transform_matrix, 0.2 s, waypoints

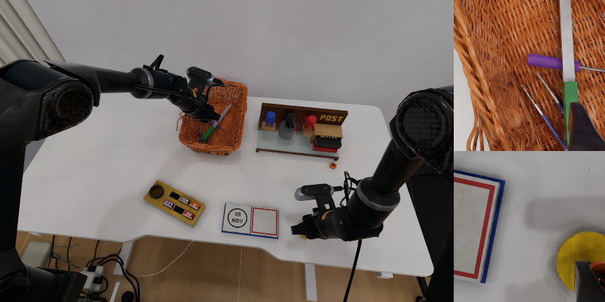R 211 -234 42, 25 7 -97, 26 -97 0, 19. L 500 84 119, 45 -21 -87, -42 -91 0, 25. Camera -1 -35 681, 55 6 -83, 10 -99 0
right matrix: 0.933 0.261 0.247 0.211 0.251 -0.965 0.069 -0.234 0.257 -0.002 -0.967 0.042; gripper: 0.019
left matrix: 0.790 -0.416 0.451 0.500 -0.362 -0.909 -0.206 0.084 0.496 0.000 -0.869 0.119; gripper: 0.025

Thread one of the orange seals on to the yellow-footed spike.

right matrix: 0.931 0.252 0.266 0.213 0.238 -0.968 0.083 -0.234 0.278 -0.014 -0.961 0.032; gripper: 0.007
